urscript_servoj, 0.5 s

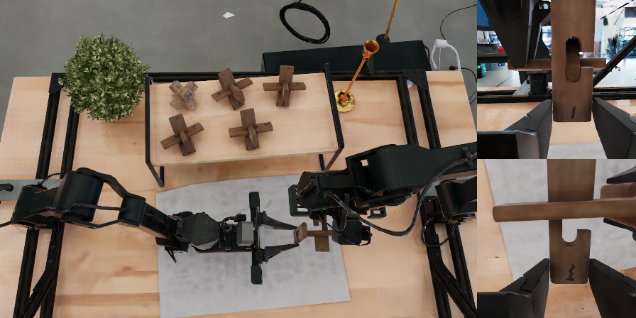R joints 7 87 75 -64 0 -84, -29 -148 161, -1 21 -98, -1 98 21, 28. L joints -10 132 58 81 -10 3, -74 -94 127, 0 -99 11, -100 0 -2, 28. Camera -201 26 926, 35 -2 -94, -2 -100 1
servoj([0.1231, 1.5262, 1.3044, -1.1129, 0.0022, -1.4656]) # right
rq_move(166) # right
servoj([-0.1710, 2.3054, 1.0058, 1.4162, -0.1797, 0.0489]) # left
rq_move(165) # left

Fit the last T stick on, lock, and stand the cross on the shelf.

servoj([0.1104, 1.7046, 1.5439, -1.3424, -0.0161, -1.4803]) # right
rq_move(255) # right
rq_move(254) # left
